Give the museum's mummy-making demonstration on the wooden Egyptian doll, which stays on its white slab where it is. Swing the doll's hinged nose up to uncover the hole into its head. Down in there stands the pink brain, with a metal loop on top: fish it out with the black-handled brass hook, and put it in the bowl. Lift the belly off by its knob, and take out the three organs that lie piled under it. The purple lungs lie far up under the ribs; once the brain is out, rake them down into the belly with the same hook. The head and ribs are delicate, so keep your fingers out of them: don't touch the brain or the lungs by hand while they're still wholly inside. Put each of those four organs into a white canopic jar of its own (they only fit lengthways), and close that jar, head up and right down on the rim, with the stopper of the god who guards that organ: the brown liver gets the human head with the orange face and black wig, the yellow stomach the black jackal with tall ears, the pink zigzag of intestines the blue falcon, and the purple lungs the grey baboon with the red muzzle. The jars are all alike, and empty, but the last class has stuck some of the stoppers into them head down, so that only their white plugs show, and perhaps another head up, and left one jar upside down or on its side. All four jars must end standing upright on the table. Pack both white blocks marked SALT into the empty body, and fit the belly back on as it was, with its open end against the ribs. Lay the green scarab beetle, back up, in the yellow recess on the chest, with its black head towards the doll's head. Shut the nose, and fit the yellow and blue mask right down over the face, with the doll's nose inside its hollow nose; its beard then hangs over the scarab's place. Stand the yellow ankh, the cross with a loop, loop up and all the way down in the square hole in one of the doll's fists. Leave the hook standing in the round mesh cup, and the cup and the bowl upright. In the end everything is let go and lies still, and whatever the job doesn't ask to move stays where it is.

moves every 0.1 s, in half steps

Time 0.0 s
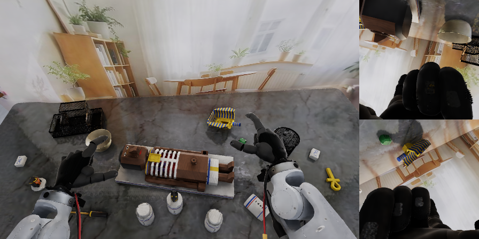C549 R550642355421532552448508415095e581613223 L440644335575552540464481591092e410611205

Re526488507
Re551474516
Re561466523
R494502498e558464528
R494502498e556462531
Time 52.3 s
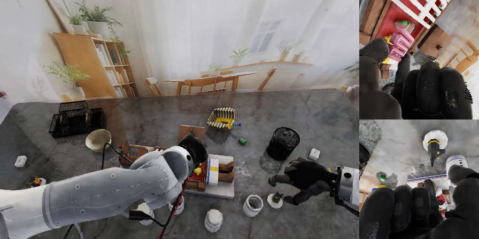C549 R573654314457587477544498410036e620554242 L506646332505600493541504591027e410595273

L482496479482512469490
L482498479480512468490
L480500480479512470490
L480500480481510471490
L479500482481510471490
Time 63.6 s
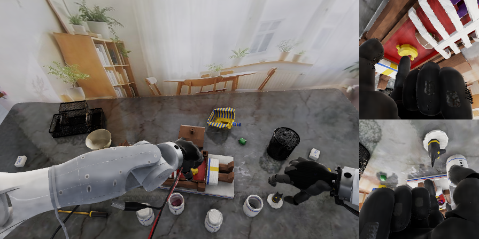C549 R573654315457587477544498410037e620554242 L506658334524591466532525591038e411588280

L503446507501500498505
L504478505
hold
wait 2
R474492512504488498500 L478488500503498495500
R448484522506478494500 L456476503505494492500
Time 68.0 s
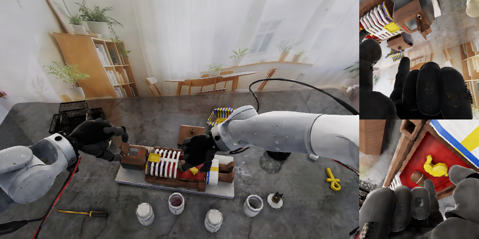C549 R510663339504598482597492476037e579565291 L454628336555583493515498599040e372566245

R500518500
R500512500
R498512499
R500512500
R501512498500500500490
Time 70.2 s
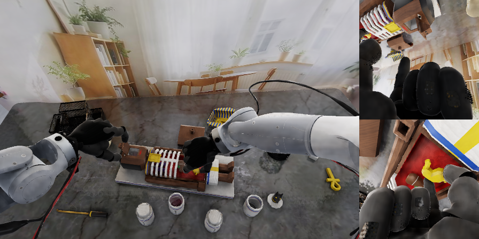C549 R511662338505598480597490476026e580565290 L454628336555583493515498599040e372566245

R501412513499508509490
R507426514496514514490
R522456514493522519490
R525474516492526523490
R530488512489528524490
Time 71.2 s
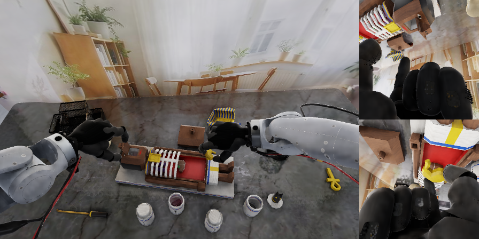C549 R522648342460587472576515437026e597565278 L454628336555583493515498599040e372566245

R529494492488528526490
R530498491489528524490
R527496487489528524490
R529496485489528524490
R528498482489528524490
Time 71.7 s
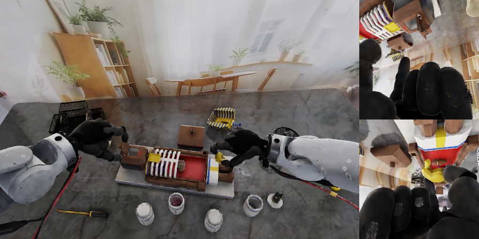C549 R530647339436573478553522418026e604568269 L454628336555583493515498599040e372566245

R527498480489528524490
R527498477488528526490
R528498475488528526490
R530498472489528524490
R528498471489528524490
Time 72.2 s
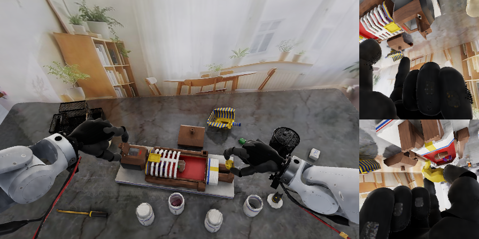C549 R537647333417555490525521406026e610570260 L454628336555583493515498599040e372566245

R528498468488528523490
R527498465488528523490
R529496462489528524490
R527498458489528524490
R528500452489528524490
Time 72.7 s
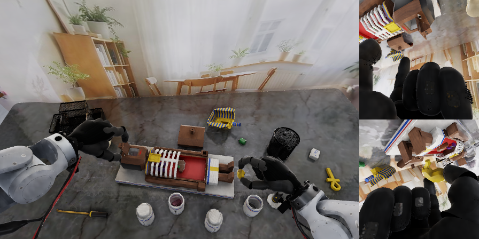C549 R545647324407536509496514401026e614571251 L454628336555583493515498599040e372566245

R527500446487528525490
R525502450489526521490
R521500456491520518490
R517500466493516515490
R509498482496510510490
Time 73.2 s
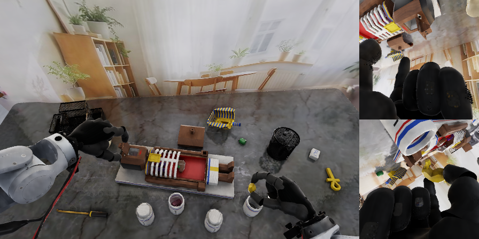C549 R550647314406522524476503403026e616571245 L454628336555583493515498599040e372566245

R507498485497508508490
R510496488497510508490
R510498485496510507490
R509498487497508508490e503502481
R508498488498508506490e502504482
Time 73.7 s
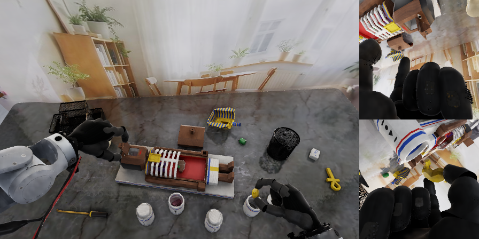C549 R552648310406517530469498405026e616571242 L454628336555583493515498599040e372566245

R509496489498508506490
R508494491498508506490
R507496497500506504490
R503496499
R501496503
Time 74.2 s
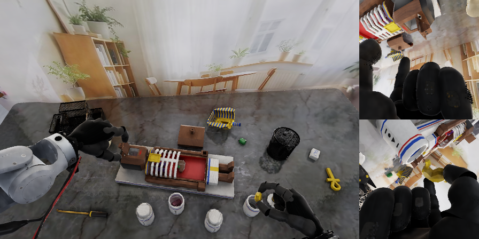C549 R554647308407515534465496406026e616572241 L454628336555583493515498599041e372566245

R501496503
R502496504
R502496504
R501496503
R501498503
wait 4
R502508501499500502490
R504520500496500502490
R504526498
R500528496
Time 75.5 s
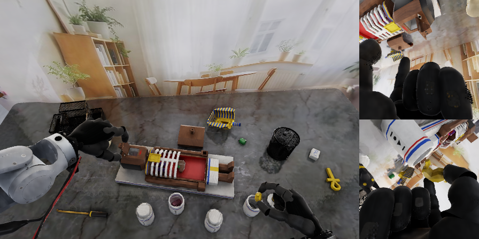C549 R554650308407514534465495407026e616574242 L454628336555583493515498599041e372566245

R499518494
R499518494
R500518496
R499520494e495516490
R499518494e496516488
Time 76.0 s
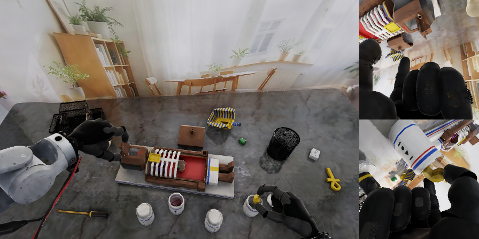C549 R554654308407514534465495407026e614577242 L454628336555583493515498599041e372566245

R500518496
R499518497
R499512497
R498506496500498500519
R498502496500498500519
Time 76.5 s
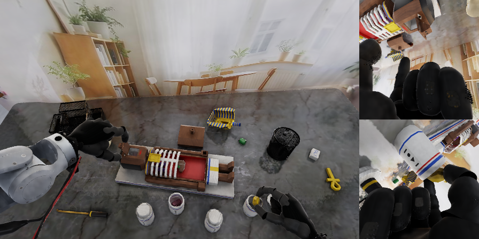C549 R554657308407514534465495406031e613579242 L454628336555583493515498599041e372566245

R499502497500500500516
hold
hold
hold
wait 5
R500470500
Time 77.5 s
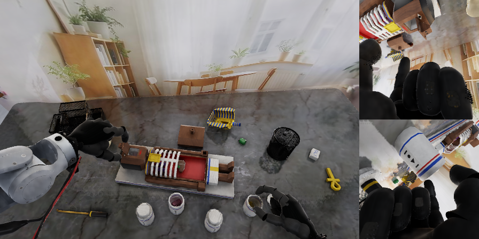C549 R554656308407514534465494406039e614578241 L454628336555583493515498599041e372566245

R500440500
R510452506501490487500
R517480511503480476500
R526496514506478473500
R527504513504478472500
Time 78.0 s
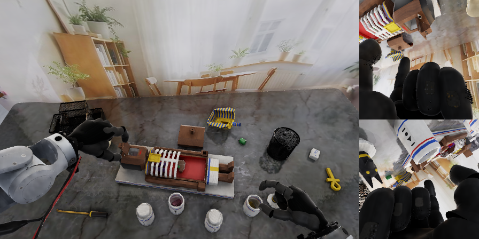C549 R557650308407529520479500402039e618569239 L454628336555583493515498599041e372566245

R529508514504480472500
R528506516504480472500
R528506516504478472500
R528504516506478473500
R528506516506480473505
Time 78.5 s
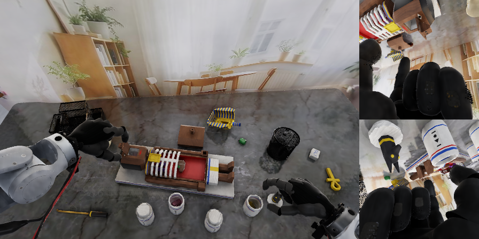C549 R562654310415552503501506400040e619564238 L454628336555583493515498599041e372566245

R526506514504480472505
R525506516504478472500
R525504516504478472500
R525504516504478472500
R525504516505478474500
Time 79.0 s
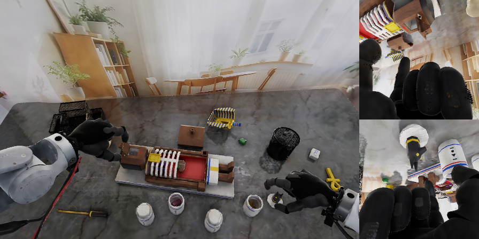C549 R568657312432572487524505403042e620561239 L454628336555583493515498599041e372566245

R517500514504488486500
R514500511504490486500
R513504506502486482500
R514502511502488482500
R514502511502488485500
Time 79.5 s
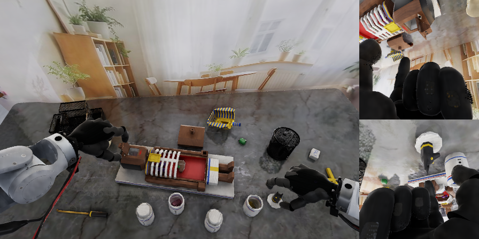C549 R571658313446582481536502407042e620560240 L454628336555583493515498599041e372566245

R513502509502488485500
R512502510504488483500
R509500508503490488500
R503496507500496496500
R501498503
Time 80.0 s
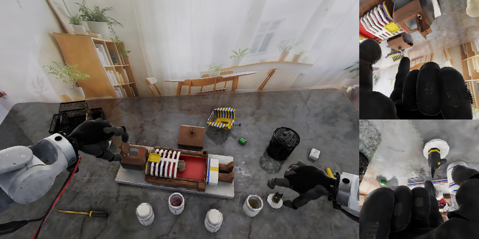C549 R574659314455587479543500410042e619560241 L454628336555583493515498599041e372566245

hold
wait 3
R499514502
R499528502
R499526497
R502524494
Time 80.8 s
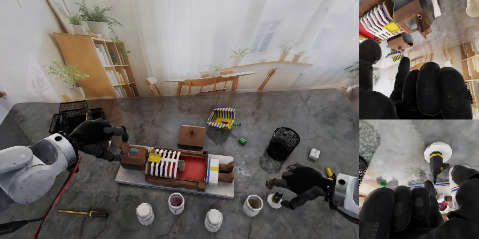C549 R573662315455587479543500410042e619562243 L454628336555583493515498599041e372566245

R502524497
R502524494
R500522496
R500520496
R500518496
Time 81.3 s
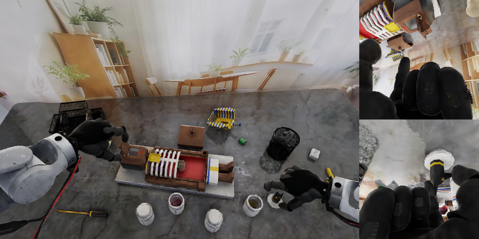C549 R574667315455587479543500410042e618565245 L454628336555583493515498599041e372566245

R502516494
R500516496
R500510496500500500460
R500506496500500500460
R502504497498500499486
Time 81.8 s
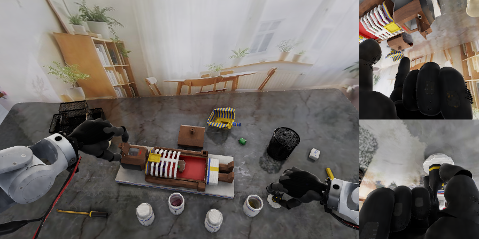C549 R573669315455587479542501409016e617566246 L454628336555583493515498599041e372566246

R503504495498500499487
R502504497498500499487
R502504497
R502504497
R502504497
R502504497
R502504497
R502504497
R502504497
R502502497
R502502497
R502496497 L525514502497498508500
R502490497 L551528502493496515500
R501486498 L567528500492498512500
R499462502 L565528502491498513494
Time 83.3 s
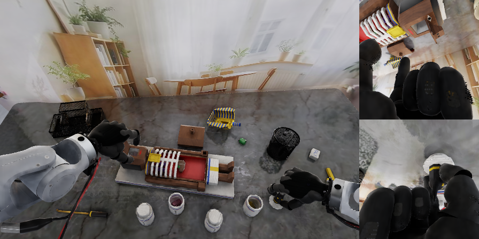C549 R574667314456587478543498410016e618564244 L463634337547588491512504599040e377572252

R498442503 L564532503490496515494
R498436511 L563528502491498513500
R490436508 L562530504491498513500
R483432504 L563532505492496516500
R482434503 L562530504493496515500
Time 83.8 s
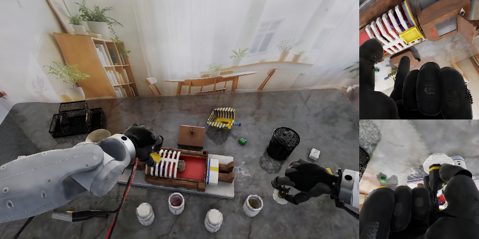C549 R572653313456587478542498409016e621557237 L478642338535593485507513599037e389580267

R463446498503502502490 L562530504491498513495
R446458492 L561532505490496515495
R439464487 L559528504493496515500
R463476495 L534516503496500510500
R469486497503502502490 L524514503497500508500
